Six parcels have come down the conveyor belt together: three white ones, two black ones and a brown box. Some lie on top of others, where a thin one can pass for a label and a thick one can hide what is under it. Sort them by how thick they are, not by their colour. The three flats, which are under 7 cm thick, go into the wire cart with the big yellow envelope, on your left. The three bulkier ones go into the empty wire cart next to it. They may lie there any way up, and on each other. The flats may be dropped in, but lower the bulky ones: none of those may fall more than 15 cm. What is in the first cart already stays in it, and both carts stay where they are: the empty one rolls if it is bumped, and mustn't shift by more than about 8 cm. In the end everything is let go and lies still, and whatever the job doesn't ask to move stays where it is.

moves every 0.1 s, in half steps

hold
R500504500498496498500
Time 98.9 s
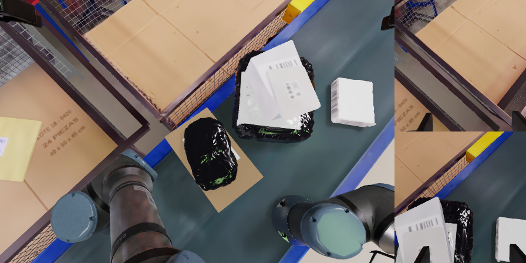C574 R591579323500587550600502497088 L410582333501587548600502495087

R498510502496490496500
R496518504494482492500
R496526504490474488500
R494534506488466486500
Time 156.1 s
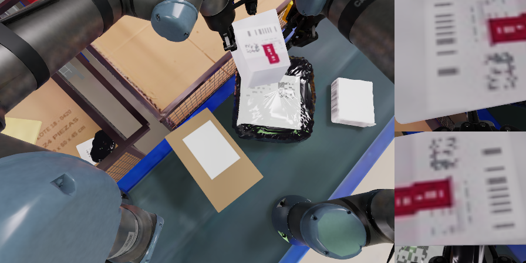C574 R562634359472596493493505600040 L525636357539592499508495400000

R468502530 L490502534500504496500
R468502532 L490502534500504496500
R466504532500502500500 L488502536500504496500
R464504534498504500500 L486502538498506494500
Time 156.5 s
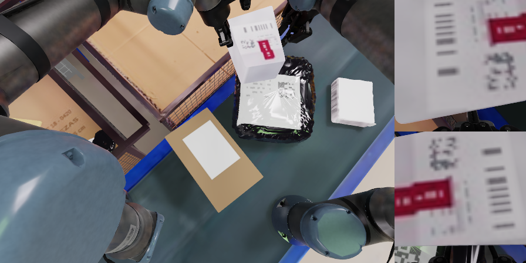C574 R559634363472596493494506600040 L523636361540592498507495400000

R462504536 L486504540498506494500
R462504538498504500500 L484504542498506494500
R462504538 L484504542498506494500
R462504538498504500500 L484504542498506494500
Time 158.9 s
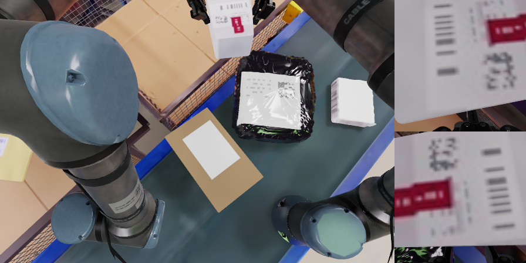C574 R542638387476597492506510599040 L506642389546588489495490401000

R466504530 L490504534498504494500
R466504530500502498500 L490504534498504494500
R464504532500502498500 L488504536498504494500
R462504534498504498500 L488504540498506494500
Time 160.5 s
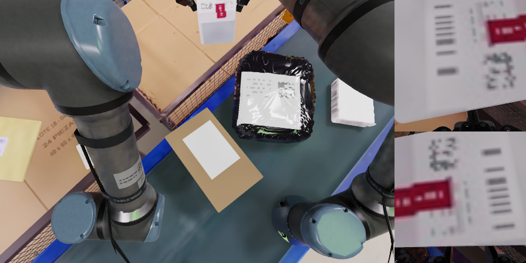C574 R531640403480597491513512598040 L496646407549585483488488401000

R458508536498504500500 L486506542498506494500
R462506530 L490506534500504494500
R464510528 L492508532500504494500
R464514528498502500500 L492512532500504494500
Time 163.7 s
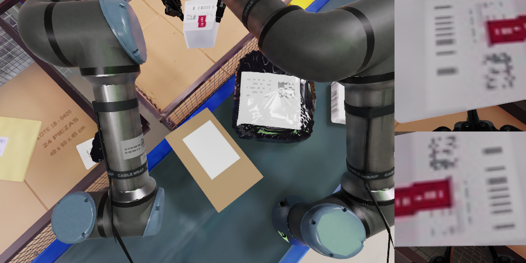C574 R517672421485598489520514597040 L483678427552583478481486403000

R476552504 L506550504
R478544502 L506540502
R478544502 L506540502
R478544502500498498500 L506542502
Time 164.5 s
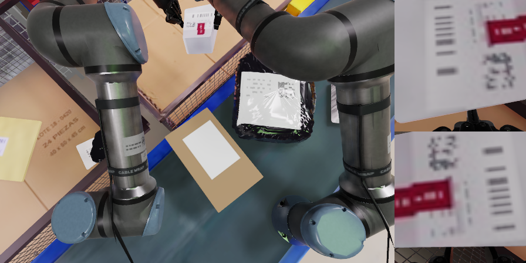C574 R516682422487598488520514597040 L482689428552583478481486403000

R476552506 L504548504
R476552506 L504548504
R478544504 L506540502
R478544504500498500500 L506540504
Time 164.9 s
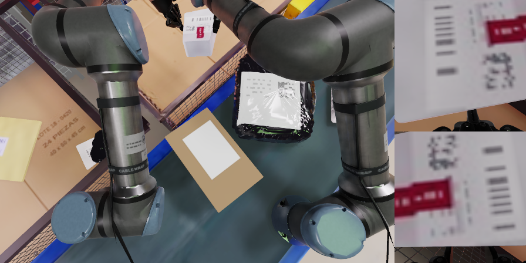C574 R516688423487599488520514597040 L481695429552583478481486403000

R478542504 L506540504
R478546504 L506542504
R476548506 L506544506
R476548506500498498500 L504546506
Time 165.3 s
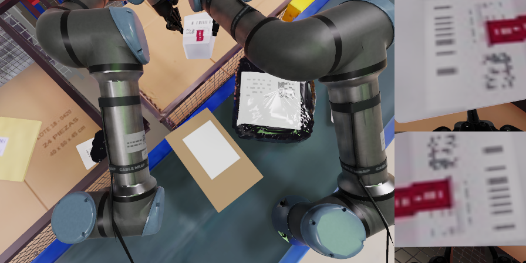C574 R515693423488599488520514597040 L480700429552582478481486403000

R476550506 L504548506
R476550506 L504548506
R476550506 L504548506
R476542504 L506540504
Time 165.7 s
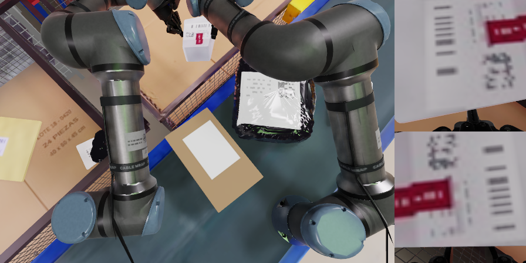C574 R514699424489599488520514597040 L480706430552582478481486403000

R476542504 L506540504
R476542504 L506540504
R476544506 L506542504
R476546506500498500500 L506546504
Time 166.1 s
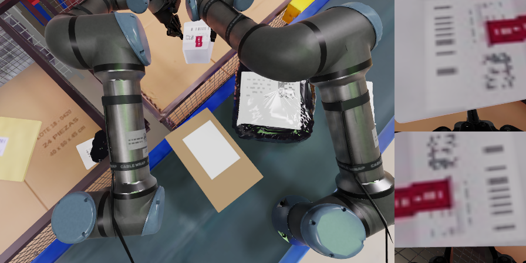C574 R514703424490599488520514597040 L479710430552582478481486403000

R476548506 L504546506
R476550506 L504548506
R476550506 L504548506
R476550506500498500500 L504548506
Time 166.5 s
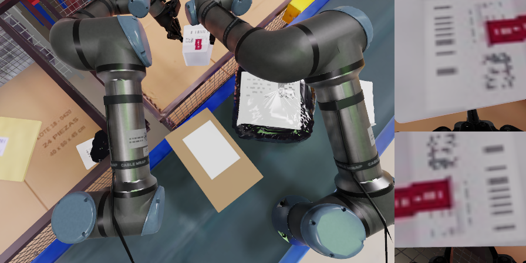C574 R513709425490599487520514597040 L478716431552582478481486403000

R476542504 L506540504
R478542504 L506540504
R478542504 L506540504
R476544504502498500500 L506544504
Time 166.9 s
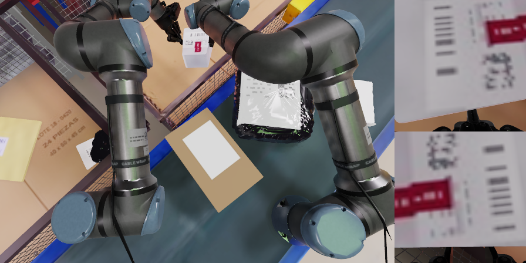C574 R513715426491599487520515597040 L478722432552582478481486403000

R476546506 L504546504
R476548506 L504548504
R476548506500498498500 L504548504
R476550506 L504548504
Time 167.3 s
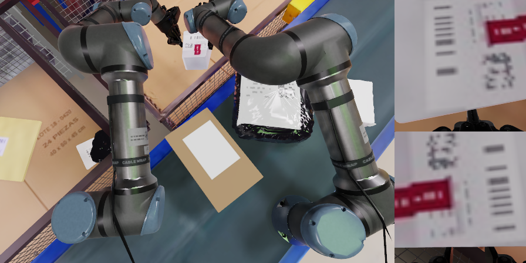C574 R512720427492599487520514597040 L477727432552582478481486403000

R476550506 L504548504
R478542504 L506540504
R478542504 L506540504
R478542504 L506542504
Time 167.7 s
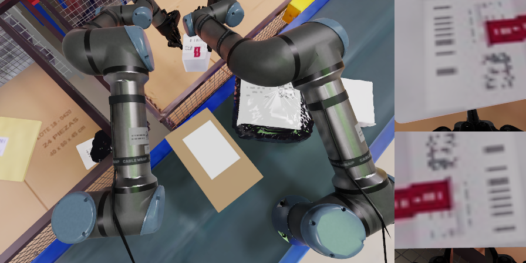C574 R511725427493599487520514597040 L477732433552582478481486403000

R478544504 L506544504
R478546504 L504546504
R476548506502498500500 L504548504
R476548506 L504548504
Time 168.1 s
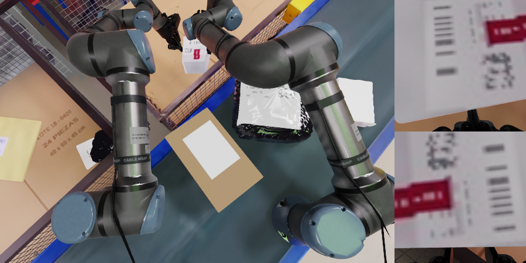C574 R511731428493599487520514597040 L476738434552582478481486403000

R476548506 L504550506
R476550506500498500500 L504550504
R478540504 L506540504
R476540504 L506540504
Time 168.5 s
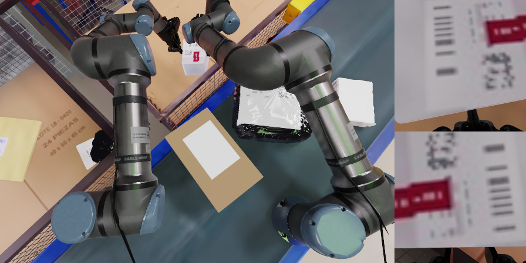C574 R510737429494599487520514597040 L475744434552582478481486403000

R478542504500500500500 L506542502
R478544504 L506544504
R476546504 L506548504
R478548504500498498500 L504548504
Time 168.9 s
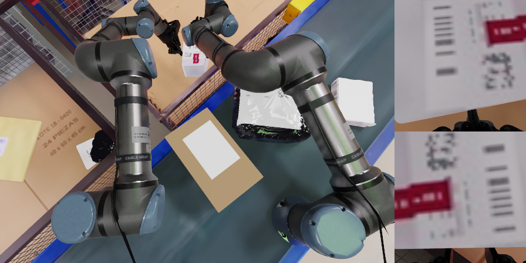C574 R509742429494599487520514597040 L475749435552582478481486403000

R476548504 L504550504
R476548504 L504550504
R478540502 L506540502
R478534502 L506536502
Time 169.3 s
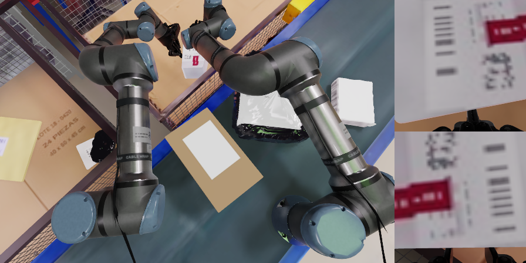C574 R509747430495599486520514597040 L474754436552582478481486403000

R480530502 L506530500
R492522500 L496522502
R504516498 L486518504
R516510498 L478512504
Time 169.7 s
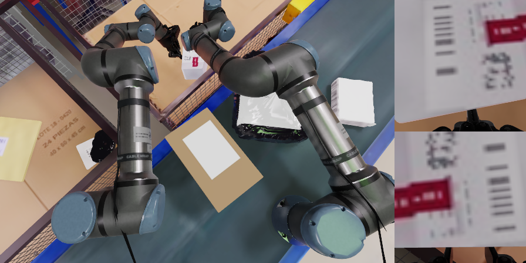C574 R508750430495599487520514597040 L473757436552582478481486403000

R524498496 L470504506
R534488494 L466498506
R528470498 L470486506
R522460500 L476476504
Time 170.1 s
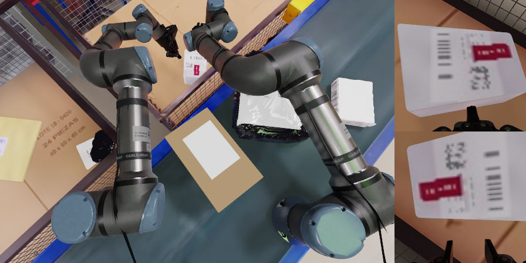C574 R511749429495599486519514597040 L470757437553582478480486403000

R514454500 L482466502
R510450500 L486456504
R508448500 L488454502
R508448500 L490452502
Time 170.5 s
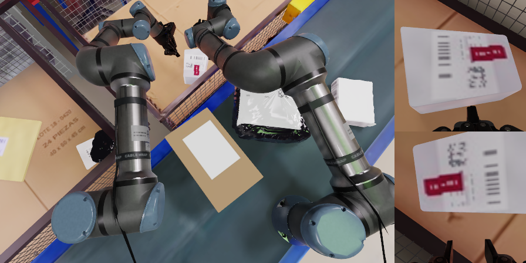C574 R513745429495599486519514597040 L469753437553582478480486403000

R508448500 L492452502
R506448500 L492452502
R506458500 L492462502
R504458500 L494462500
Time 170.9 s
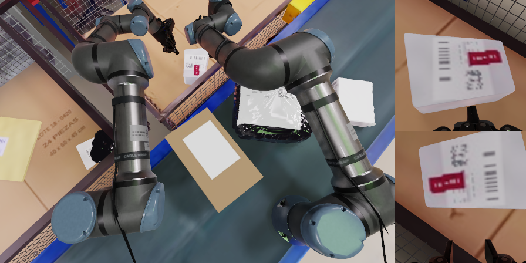C574 R513739429495599486519514597040 L468747437553582478480486403000

R502456502 L496460500
R502452502 L496456500
R500450502 L496452500
R500448502 L496450500
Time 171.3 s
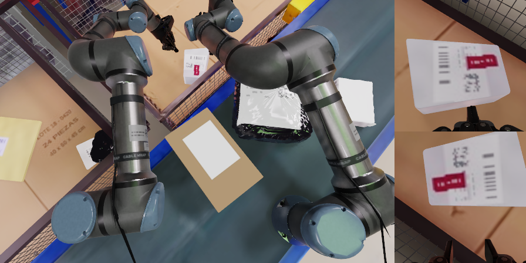C574 R514734429495599486519514597040 L468742437553582478480486403000

R500448500 L498450500
R500446500 L498448500
R500448500 L498450500
R500460500 L498462500
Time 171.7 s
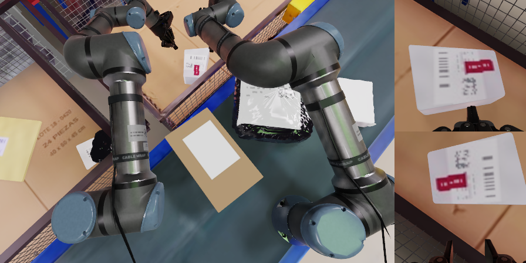C574 R514728429495599486519514597040 L468736437553582478480486403000

R500472500 L498474500
R500484502 L498486502
R500490502 L498492502
R500494502 L498496502
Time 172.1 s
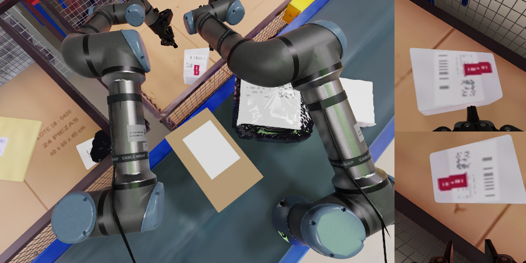C574 R514725429495599486519514597040 L468734437553582478480486403000

hold
hold
hold
hold
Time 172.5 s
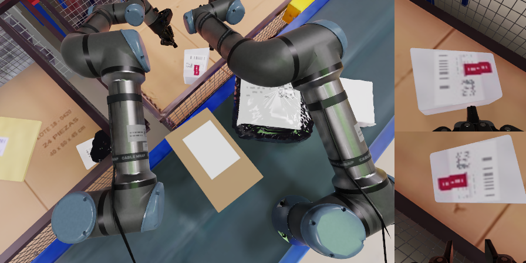C574 R514725429495599486519514597040 L467733437553582478480486403000

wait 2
L500504498
L500504498
L500504498
R506486496 L500504496
R520438488 L500504496
R544372472500500504500 L500504498
R572296450502498506500
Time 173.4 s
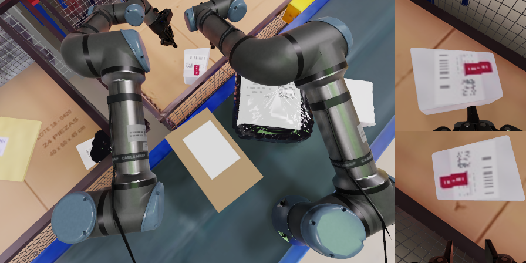C574 R516718428495599487519514597040 L467734437553582478480486403000

R598236420502498508500
R584278428502498506500
R598262402502498506500
R574328422
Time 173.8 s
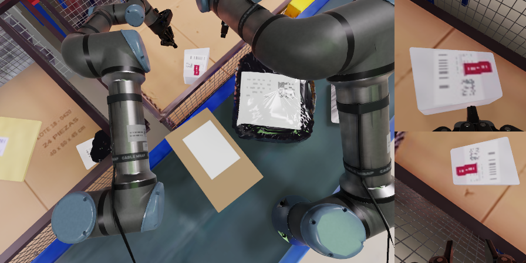C574 R526690420492599488518514597040 L467734437553582478480486403000

R586314396502498506500
R592312378502498506500
R594320368502498506500
R580352382502498506500
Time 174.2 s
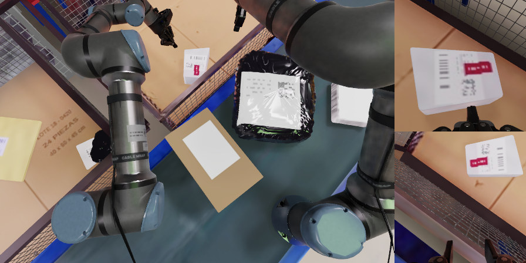C574 R535671409490599488517513598040 L467734437553582478480486403000

R556398414
R534440444
R518468468
R510484482
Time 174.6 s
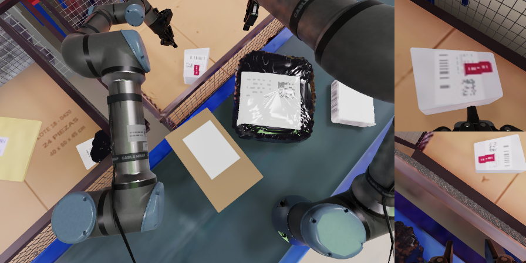C574 R542659400488599489516513598040 L467734437553582478480486403000

R506492490
R504496494
R502498496
hold
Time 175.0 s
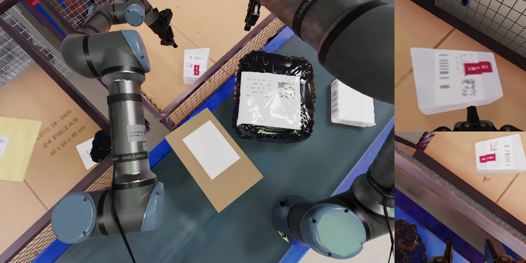C574 R542658399488599489516513598040 L467734437553582478480486403000

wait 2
R514498494
R556486474502500502500
R616472442504498506500
R682458399506498510500
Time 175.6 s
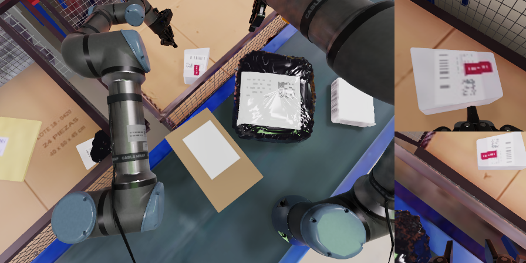C574 R549657395487599489516513598040 L467734437553582478480486403000

R737450349508496512500
R696458367508498510500
R715462327510496510500
R652476367508498508500
